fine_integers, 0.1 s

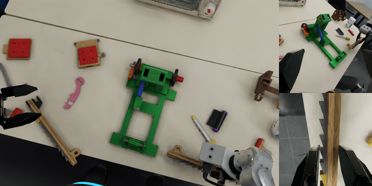R 174 -241 48, -20 28 -94, 96 -13 -25, 24. L 223 225 218, 47 -85 -25, -71 -53 46, 81. Camera 143 -40 808, 25 6 -97, 23 -97 0
17431,-24114,4832,-21295,-17964,-427,2358,22287,22514,21773,18944,-5553,10874,8080

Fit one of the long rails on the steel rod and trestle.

17493,-23849,5137,-21190,-17933,-551,0,22291,22501,21789,18945,-5552,10870,8180
